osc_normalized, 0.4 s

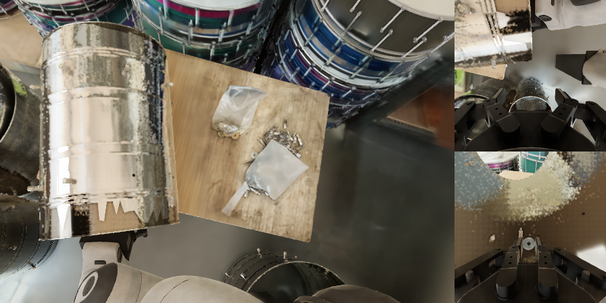R 396 114 63, 80 -5 -60, -4 -100 3, 21. L 329 302 308, 1 0 -100, -100 0 -1, 85. Camera 341 -47 834, 25 -13 -96, -3 -99 12

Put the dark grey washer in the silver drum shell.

[0.006, -0.003, -0.034, 0.000, -0.002, 0.000, 1.00, 0.000, 0.000, 0.000, 0.000, 0.000, 0.000, -1.00]
